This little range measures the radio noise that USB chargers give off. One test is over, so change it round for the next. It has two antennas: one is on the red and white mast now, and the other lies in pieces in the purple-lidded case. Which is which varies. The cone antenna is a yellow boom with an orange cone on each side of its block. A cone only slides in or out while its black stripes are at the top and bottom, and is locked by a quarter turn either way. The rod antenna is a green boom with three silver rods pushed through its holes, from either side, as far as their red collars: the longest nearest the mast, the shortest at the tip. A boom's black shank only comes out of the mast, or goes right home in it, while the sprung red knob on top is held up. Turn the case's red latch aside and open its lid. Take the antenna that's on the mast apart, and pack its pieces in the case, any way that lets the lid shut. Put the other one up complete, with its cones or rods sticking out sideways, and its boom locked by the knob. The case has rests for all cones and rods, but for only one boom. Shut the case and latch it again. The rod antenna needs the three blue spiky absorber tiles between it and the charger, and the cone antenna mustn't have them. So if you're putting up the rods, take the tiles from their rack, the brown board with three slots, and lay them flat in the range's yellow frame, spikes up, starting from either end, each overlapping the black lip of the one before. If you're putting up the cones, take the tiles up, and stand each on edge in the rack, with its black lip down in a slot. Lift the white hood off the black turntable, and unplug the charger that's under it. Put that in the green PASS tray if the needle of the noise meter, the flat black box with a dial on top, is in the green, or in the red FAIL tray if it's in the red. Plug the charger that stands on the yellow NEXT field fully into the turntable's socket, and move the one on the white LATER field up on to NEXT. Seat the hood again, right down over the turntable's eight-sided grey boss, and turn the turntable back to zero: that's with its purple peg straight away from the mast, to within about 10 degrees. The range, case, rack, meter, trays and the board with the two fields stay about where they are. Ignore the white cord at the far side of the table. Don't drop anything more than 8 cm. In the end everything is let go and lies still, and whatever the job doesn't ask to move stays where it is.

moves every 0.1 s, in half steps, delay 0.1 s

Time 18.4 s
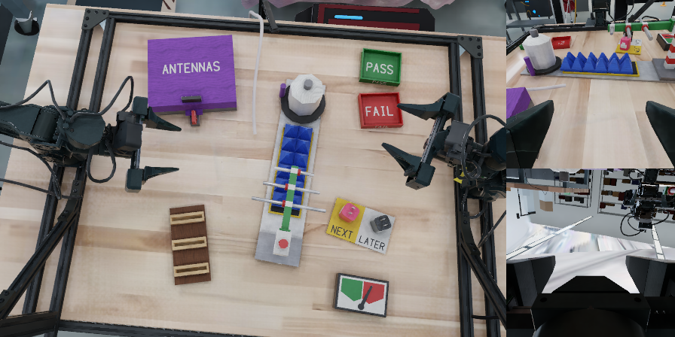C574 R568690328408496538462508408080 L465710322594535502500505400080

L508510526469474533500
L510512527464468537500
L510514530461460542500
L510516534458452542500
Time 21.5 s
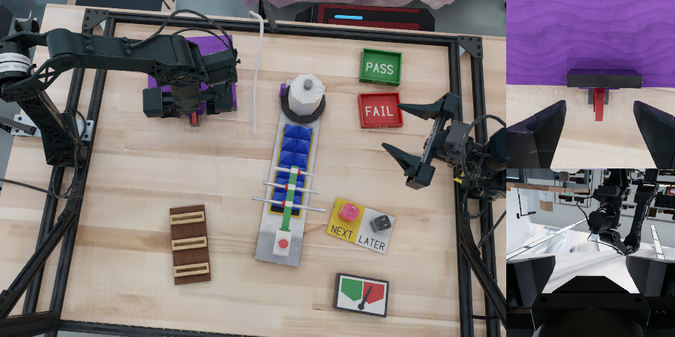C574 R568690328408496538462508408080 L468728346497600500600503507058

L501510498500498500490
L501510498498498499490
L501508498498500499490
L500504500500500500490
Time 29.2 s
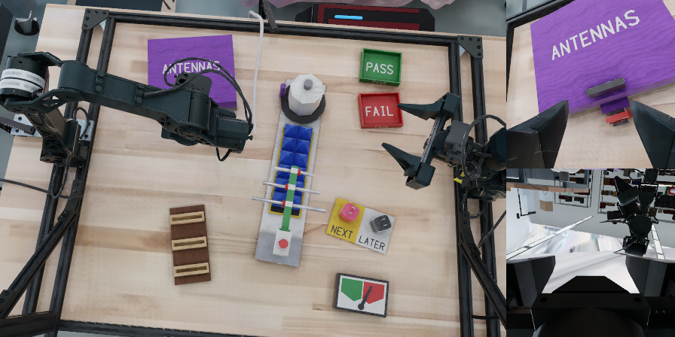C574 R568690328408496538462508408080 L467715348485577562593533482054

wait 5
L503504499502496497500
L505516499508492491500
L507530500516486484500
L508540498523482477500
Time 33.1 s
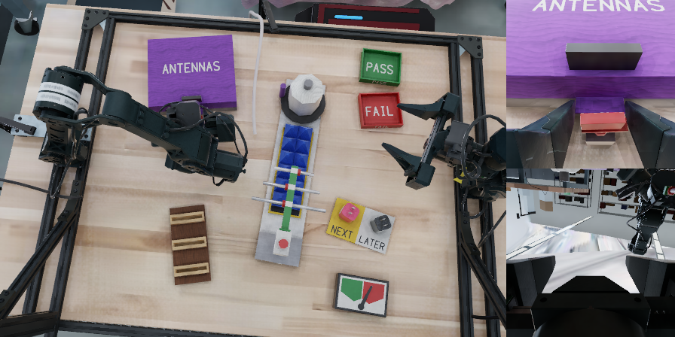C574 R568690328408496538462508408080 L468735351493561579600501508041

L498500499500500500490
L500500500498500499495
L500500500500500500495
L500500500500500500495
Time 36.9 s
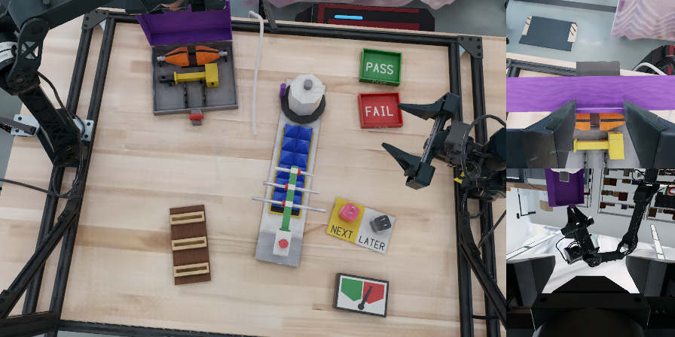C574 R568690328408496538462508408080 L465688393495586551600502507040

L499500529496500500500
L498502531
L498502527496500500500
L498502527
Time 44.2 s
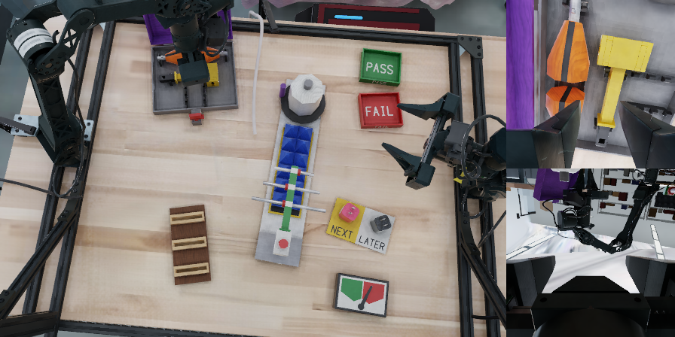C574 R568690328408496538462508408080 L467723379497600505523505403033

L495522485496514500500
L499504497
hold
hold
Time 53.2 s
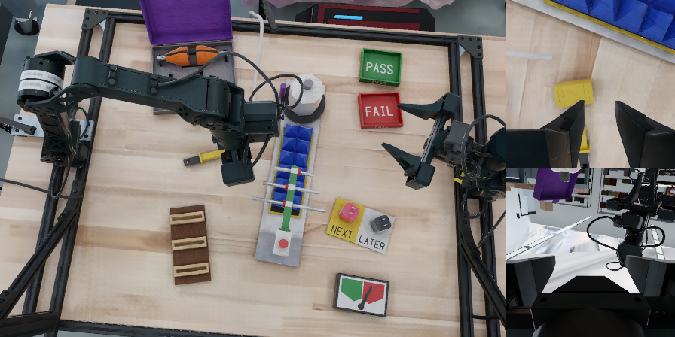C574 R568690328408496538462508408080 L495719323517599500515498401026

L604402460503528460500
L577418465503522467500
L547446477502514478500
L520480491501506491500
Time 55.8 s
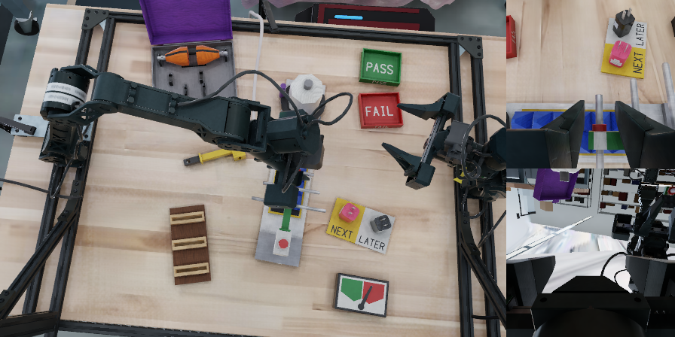C574 R568690328408496538462508408080 L531707308559580490482501402026

L506508501
L505508499
L505506499
L505508499
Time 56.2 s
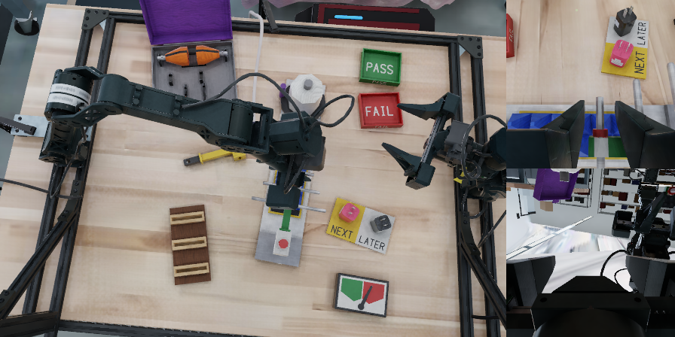C574 R568690328408496538462508408080 L531709308559580490482501402026

L507508500
L505508499
L505506499
L503502499499500502492
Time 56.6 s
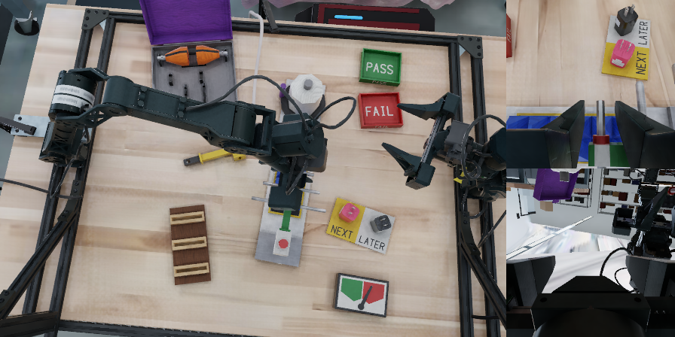C574 R568690328408496538462508408080 L532710308559580490482501402026

L501500498499500502492
L500502500500500500486
L500500500500500500488
L500502500500500500490
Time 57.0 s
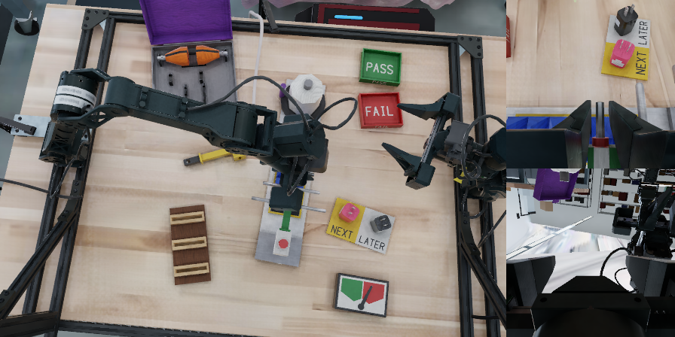C574 R568690328408496538462508408080 L533711308558581490482501402011

L500498500500500500493
L500502500500500500495
L500500500500500500495
L500502500500500500495
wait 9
L511500497
L524498496
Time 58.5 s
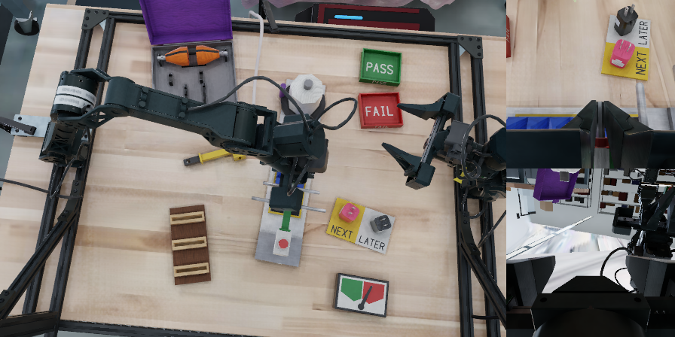C574 R568690328408496538462508408080 L533711308559581490482501402006

L529496494
L531496495
L529496494
L529498494
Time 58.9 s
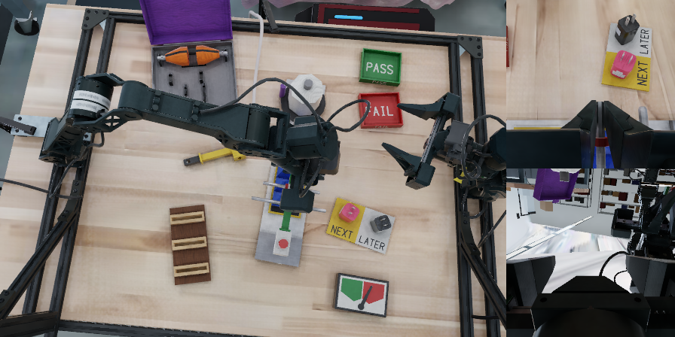C574 R568690328408496538462508408080 L538711307558581490482501402006

L531496495
L529498494
L524462496
L518428497
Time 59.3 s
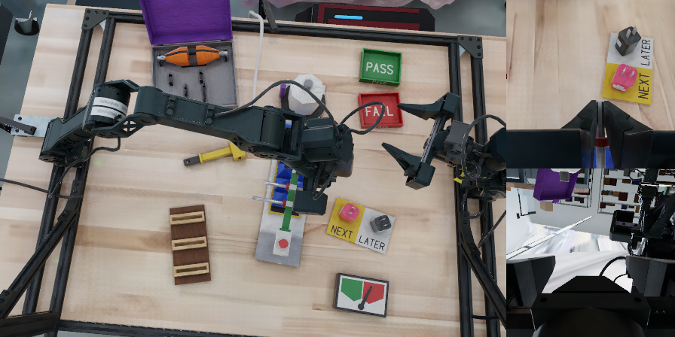C574 R568690328408496538462508408080 L544710306558581490482501402006

L483404501
L452402506
L464444506
L489478503
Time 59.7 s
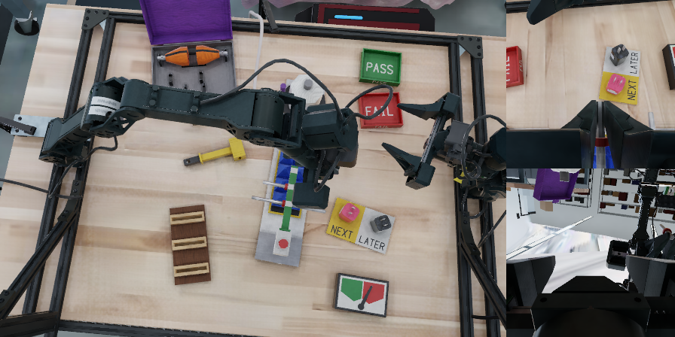C574 R568690328408496538462508408080 L541693306558581490482501402006

hold
hold
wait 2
L499502506
L499506518500498500495
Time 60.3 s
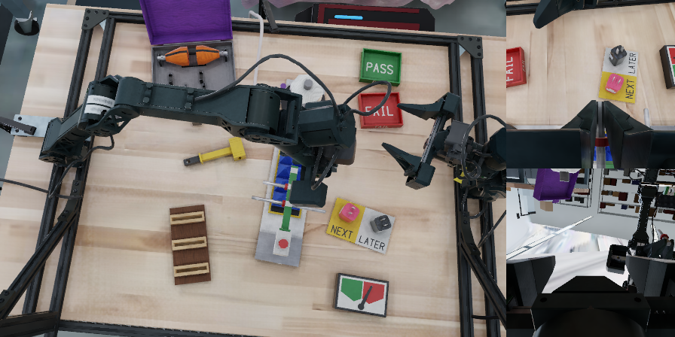C574 R568690328408496538462508408080 L540692306558581490482501402006

L493514538
L490520559502494501495
L485526575502494501495
L477532589501492503495
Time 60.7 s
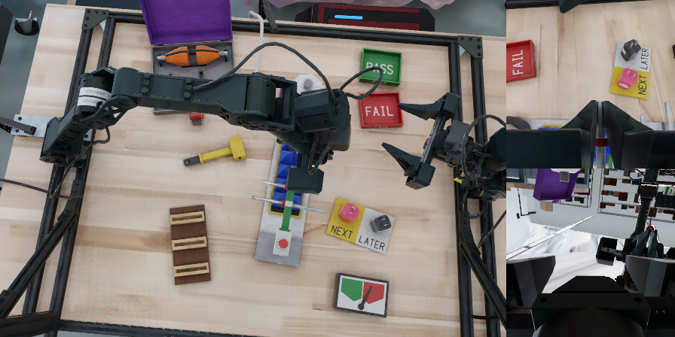C574 R568690328408496538462508408080 L539694313558581491484501401006

L466538599501492503495
L454544603501492503495
L443548606500492500495
L431554603500492500495
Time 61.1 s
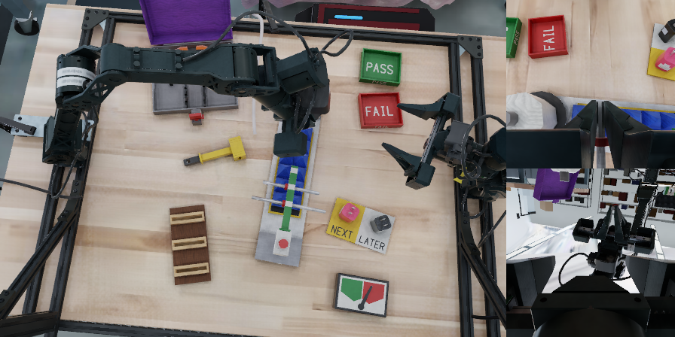C574 R568690328408496538462508408080 L531702335557582496491501400006

L420556599502490501495
L411556593502490501495
L406558583500490500495
L399560570500490500495
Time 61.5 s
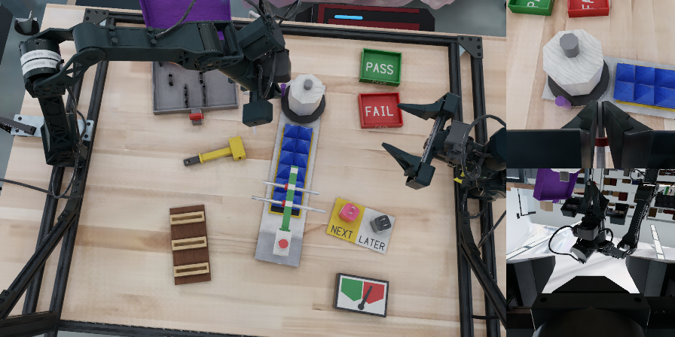C574 R568690328408496538462508408080 L515713354558582500497501400006

L397558559500490500495
L399554547500492500495
L407548535500492500495
L416544524501492498495
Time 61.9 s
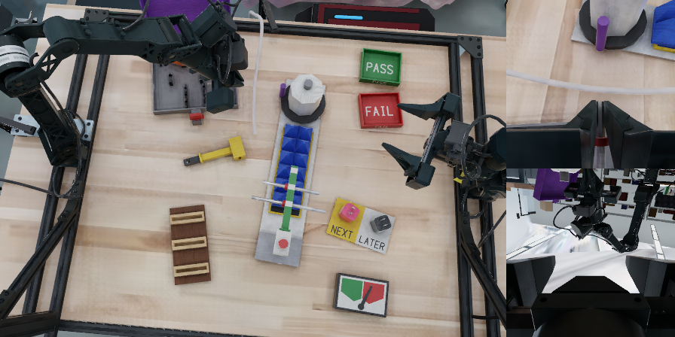C574 R568690328408496538462508408080 L494723365558581503504501400006

L428538515501494498495
L441530509
L456522504500498500495
L473512502
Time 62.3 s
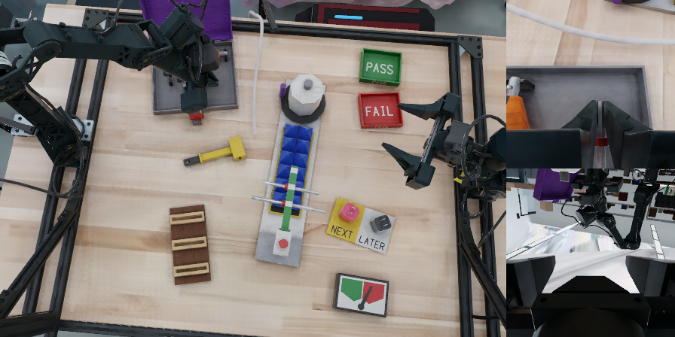C574 R568690328408496538462508408080 L480730368558581505508501400006

L489504498
hold
hold
hold
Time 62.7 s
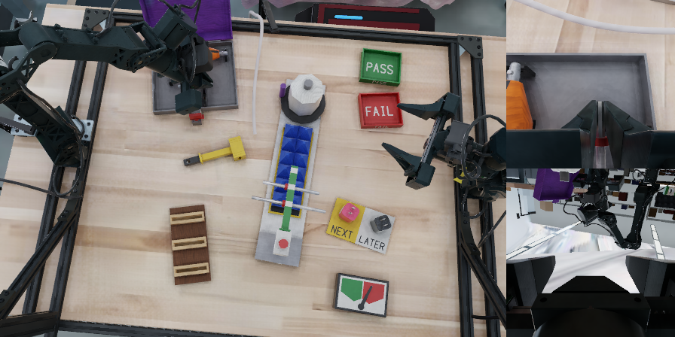C574 R568690328408496538462508408080 L478731368559581506508501400006

hold
L500504500
L500508500
L500512500
L498512499
L500510500
L500510500501500498495
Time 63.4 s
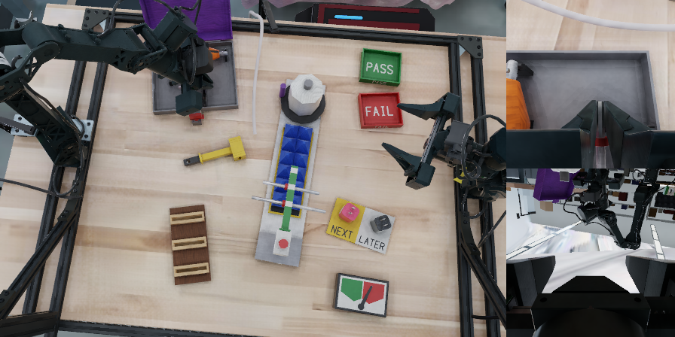C574 R568690328408496538462508408080 L478732368559581506508501400006

L500512500
L497512501
L497508501
L498504499
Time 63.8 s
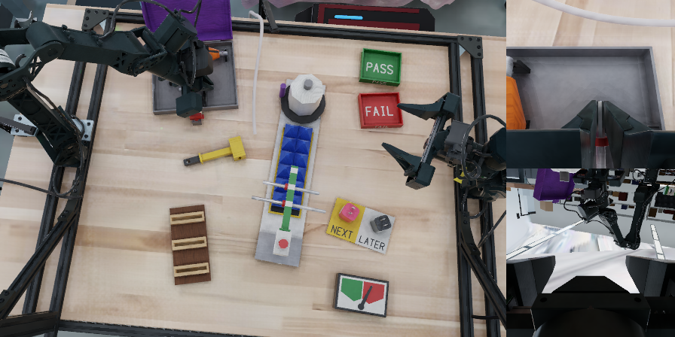C574 R568690328408496538462508408080 L478734368559580506508501400006

hold
hold
hold
L500502500498500499514
L500502500498500499508
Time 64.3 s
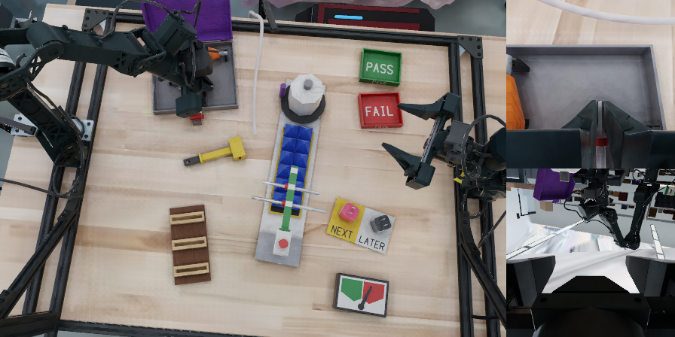C574 R568690328408496538462508408080 L478735368560580506508501400007

L498460499500500500514
L498420499502500501508
L500438500500500500506
L500480500
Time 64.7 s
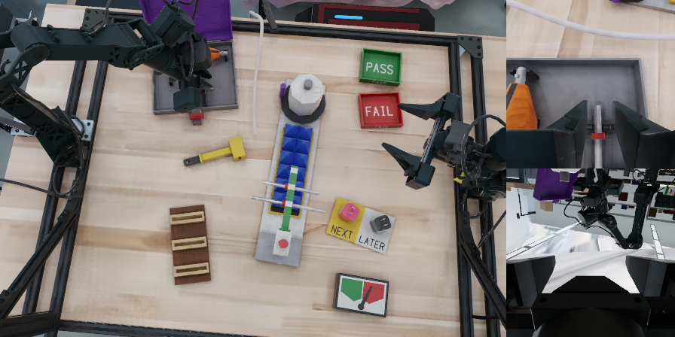C574 R568690328408496538462508408080 L478728368559580506508501400021

hold
hold
hold
L505496491
L521484468500504500500
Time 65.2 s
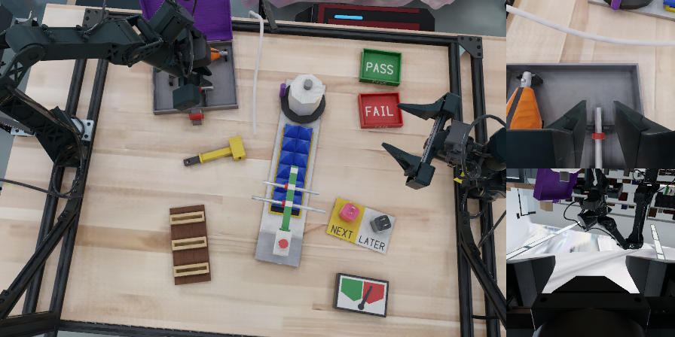C574 R568690328408496538462508408080 L478725368560580506508501400022

L541470436501510498500
L554454406502514497500
L556444384502514497500
L548438370500516496500
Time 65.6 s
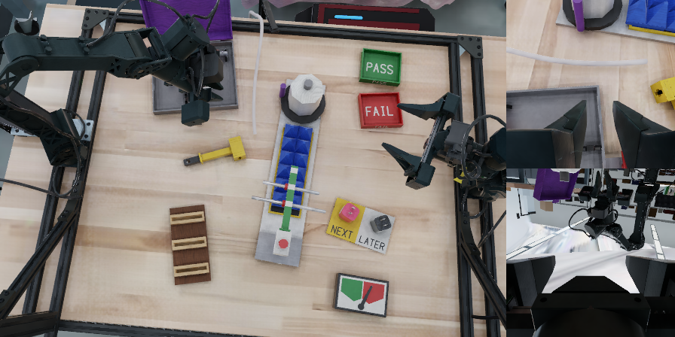C574 R568690328408496538462508408080 L485720357560580503502502400022

L536438367500516496500
L522446378499514495500
L509456403499510495500
L503470441499506495500
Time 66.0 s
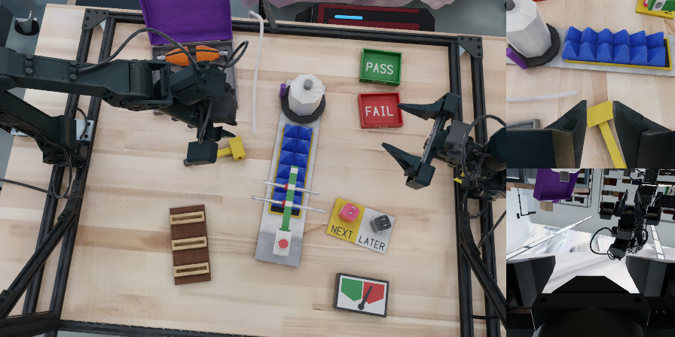C574 R568690328408496538462508408080 L493708329562578496490502401022

L501486475
L499496497
L501498503
hold
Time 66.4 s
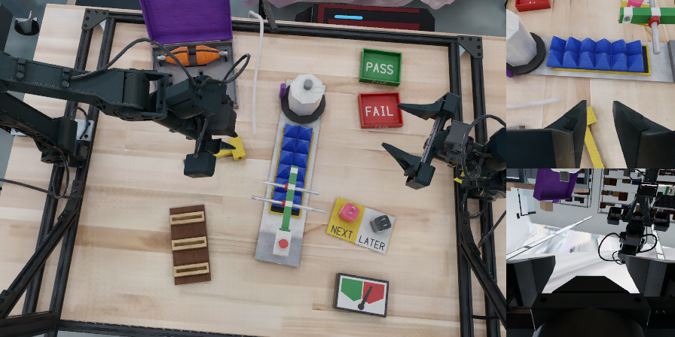C574 R568690328408496538462508408080 L493705324564577494488502401022

hold
L519498476500502500500
L559500426498506496500
L585502378495510492500
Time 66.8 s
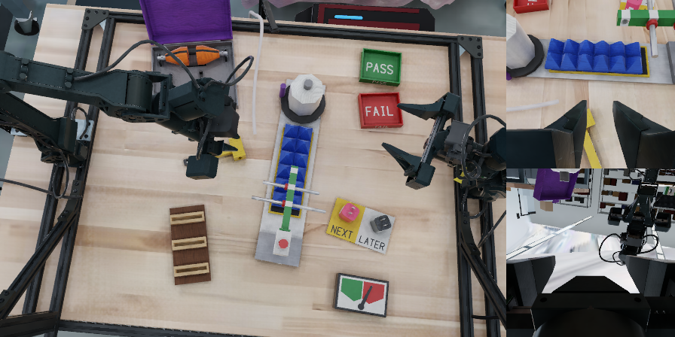C574 R568690328408496538462508408080 L496705320564577493487502401022

L569504390495510492500
L531502444498506496500
L506500490
hold
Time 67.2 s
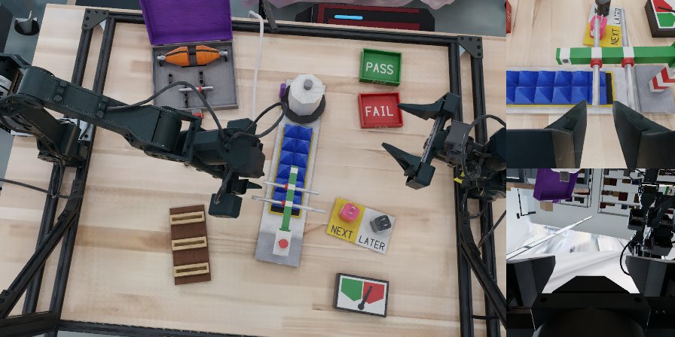C574 R568690328408496538462508408080 L507706303566574488482500402022

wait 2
L503502499
L505506499
L507508500
L507508500
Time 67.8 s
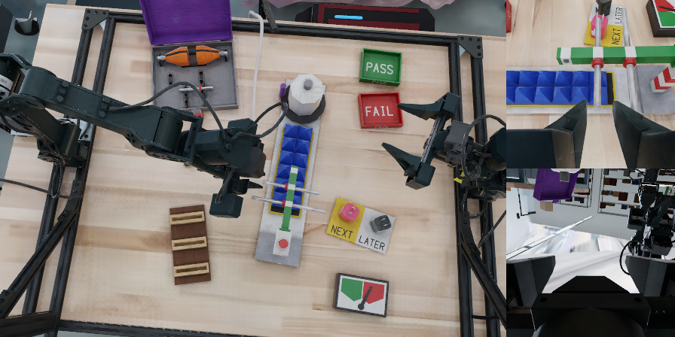C574 R568690328408496538462508408080 L507707304566575488482500402022

L507508500
L507506500501502498500
L507508497
L505508499
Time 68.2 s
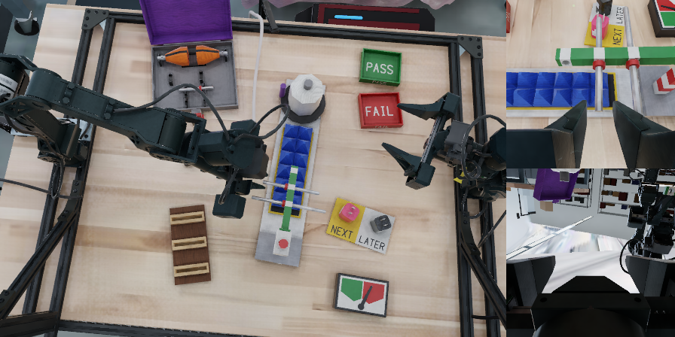C574 R568690328408496538462508408080 L508708304566574488482501402022

L507508500
L507508500
L507508500500502500500
L504506500
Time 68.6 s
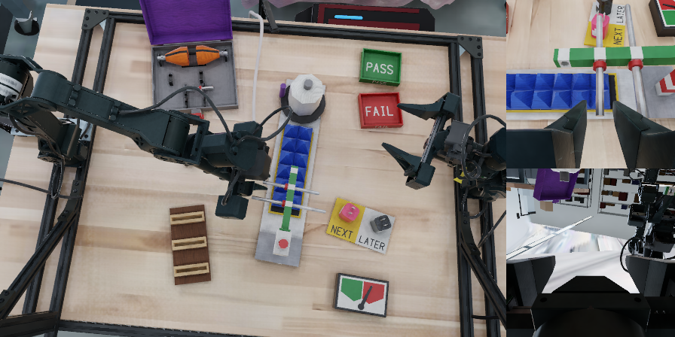C574 R568690328408496538462508408080 L510710303566574488481501402022

L501502498498502499492
L500502500500500500492
L500502500500500500487
L501500498500500500490
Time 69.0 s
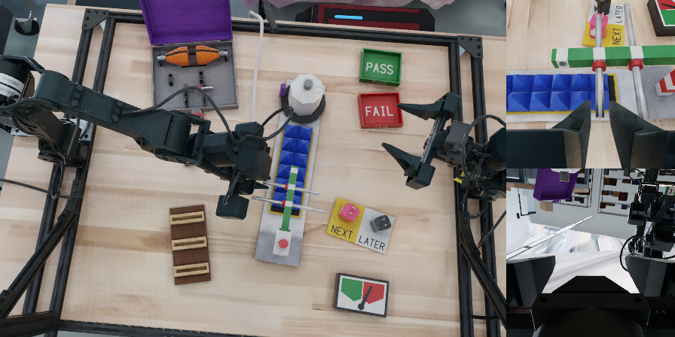C574 R568690328408496538462508408080 L510711303566574487480501402013

L500500500500500500492
L500498500500500500494
L500502500500500500495
L501500498500500500495
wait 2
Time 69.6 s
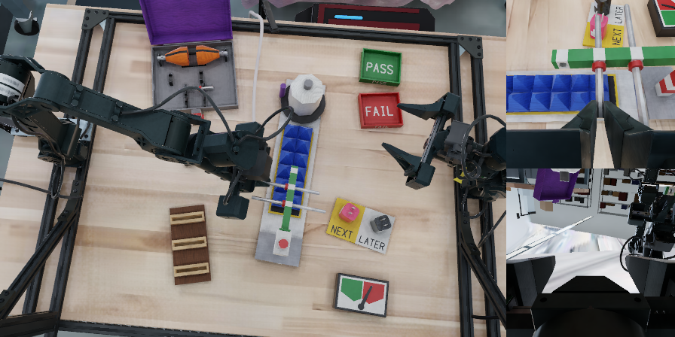C574 R568690328408496538462508408080 L510710303566574487480501402006

hold
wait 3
L486502503
L475502503
L471502506
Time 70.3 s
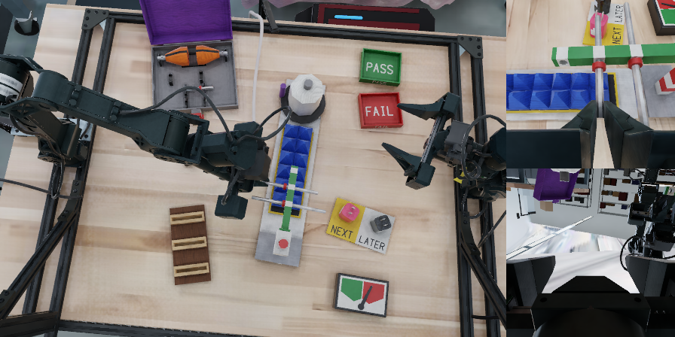C574 R568690328408496538462508408080 L509710304566574487480501402006

L471502506
L469502505
L469502505
L471502506
